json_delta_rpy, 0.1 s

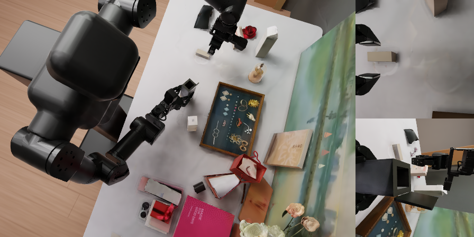R 218 258 108, 39 88 -28, 91 -42 -5, 45. L 244 521 102, -16 0 -99, -1 -100 1, 49. Camera 341 -170 1198, -10 24 -96, 92 39 0

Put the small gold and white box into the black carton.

{"right": {"grip": 0.00}, "left": {"position": {"x": 0.4, "y": -0.2, "z": -0.1}, "grip": 0.47}}
